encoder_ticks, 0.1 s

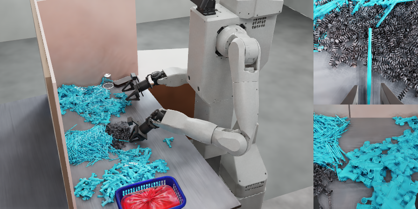R joints 31 -3 -3 126 -3 -26 0, 450 -248 139, 93 -1 -35, -1 -100 2, 89. L joints 9 30 -50 -106 54 34 -42, 498 20 24, 68 -21 -70, -28 -96 1, 20. Camera 868 1508 1298, -27 -78 -56, -94 33 0
2395,2015,2011,3480,2012,1749,2046,89,2148,2389,1477,838,2665,2430,1566,20

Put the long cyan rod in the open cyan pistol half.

2394,2014,2010,3482,2011,1746,2047,89,2148,2389,1474,846,2661,2423,1571,21
